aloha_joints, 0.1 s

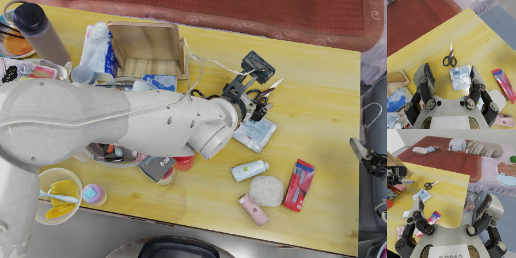R joints -107 -58 119 -127 -43 -16 48, 456 -342 237, 92 26 -29, 28 -96 1, 126. L joints -12 -90 46 -83 -48 23 13, 549 -88 144, 67 -46 -58, -56 -83 0, 89. Camera 172 2 890, 33 6 -94, 17 -98 0
[-0.210, -1.576, 0.795, -1.453, -0.841, 0.400, 0.229, 0.71, -1.861, -1.018, 2.068, -2.208, -0.758, -0.280, 0.844, 1.00]

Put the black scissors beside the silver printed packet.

done
